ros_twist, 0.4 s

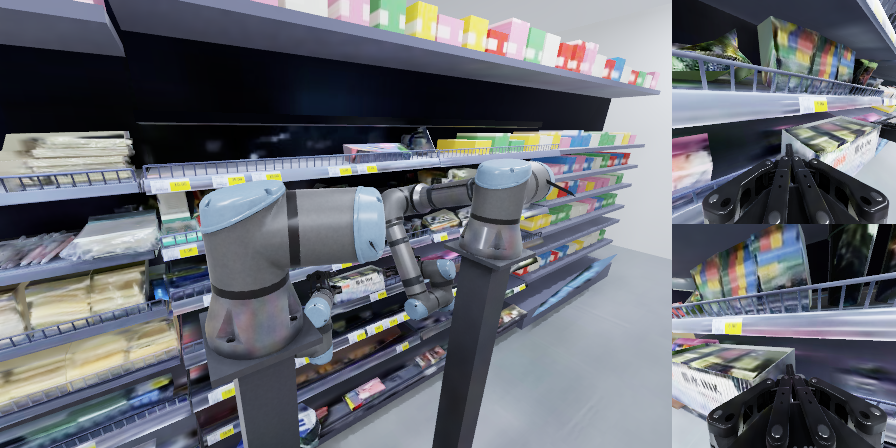R 476 -335 138, 88 35 -33, 32 -94 -12, 0. L 469 -67 140, 79 -54 -29, -51 -84 20, 0. Camera -396 392 732, 82 -47 -31, -50 -87 0

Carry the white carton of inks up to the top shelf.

right_twist: {linear: {x: -0.051, y: -0.004, z: 0.085}, angular: {x: 0.00, y: 0.00, z: 0.00}}
right_gripper: {position: 0.000}
left_twist: {linear: {x: -0.052, y: -0.004, z: 0.084}, angular: {x: 0.00, y: 0.00, z: 0.00}}
left_gripper: {position: 0.000}
